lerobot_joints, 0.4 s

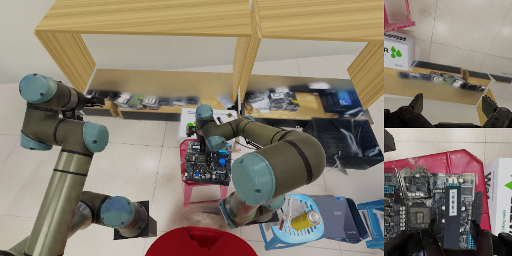R joints 105 -89 135 -135 -90 117, 329 -79 510, 0 0 -100, 98 -19 0, 54. L joints 73 -128 112 -103 -81 -15, 369 376 885, 49 2 -87, -2 100 1, 88. Camera -181 10 1551, 52 -3 -86, -10 -99 -2
{"right_j1.pos": 105.0, "right_j2.pos": -88.9, "right_j3.pos": 134.6, "right_j4.pos": -135.3, "right_j5.pos": -90.4, "right_j6.pos": 116.9, "right_grip.pos": 62, "left_j1.pos": 73.3, "left_j2.pos": -127.6, "left_j3.pos": 112.3, "left_j4.pos": -103.2, "left_j5.pos": -81.4, "left_j6.pos": -14.7, "left_grip.pos": 100}

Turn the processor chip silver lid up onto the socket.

{"right_j1.pos": 94.3, "right_j2.pos": -96.0, "right_j3.pos": 127.7, "right_j4.pos": -121.6, "right_j5.pos": -90.4, "right_j6.pos": 96.7, "right_grip.pos": 61, "left_j1.pos": 73.3, "left_j2.pos": -127.6, "left_j3.pos": 112.3, "left_j4.pos": -103.2, "left_j5.pos": -81.4, "left_j6.pos": -14.7, "left_grip.pos": 100}
